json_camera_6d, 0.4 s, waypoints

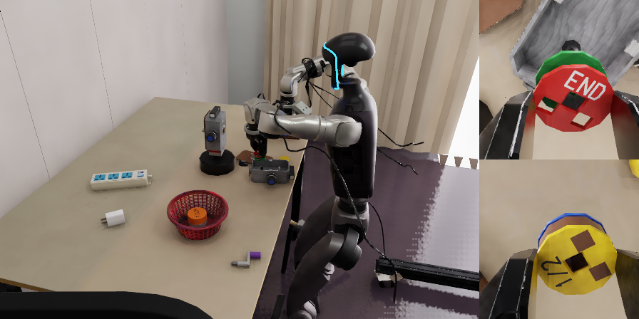R 168 -115 1478, 0 86 51, -56 42 -71, 39. L 65 -24 1321, 13 78 61, 50 49 -72, 38. Camera 756, 0 -86 -51
{"right": {"position": [0.168, -0.115, 1.478], "rotation": [0.829, 0.285, -0.481, -0.559, 0.422, -0.714], "gripper": 0.039}, "left": {"position": [0.065, -0.024, 1.321], "rotation": [0.858, -0.398, 0.324, 0.497, 0.485, -0.720], "gripper": 0.038}}

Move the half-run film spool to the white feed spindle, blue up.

{"right": {"position": [0.168, -0.115, 1.479], "rotation": [0.830, 0.274, -0.485, -0.557, 0.422, -0.715], "gripper": 0.000}, "left": {"position": [0.075, -0.017, 1.327], "rotation": [0.894, -0.224, 0.387, 0.447, 0.452, -0.772], "gripper": 0.000}}
